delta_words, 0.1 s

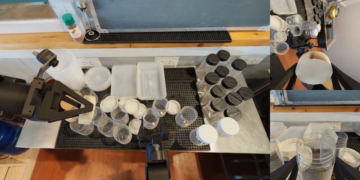R 38 495 128, -6 5 100, 100 1 6, 58. L -120 265 93, 85 53 1, 52 -84 -17, 60. Camera 576, -4 89 45, 100 4 0

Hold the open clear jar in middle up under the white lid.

R right 15 up 28 near 14 tipaway 1 tipright 1 close 16 L down 2 near 1 tipaway 0 close 13
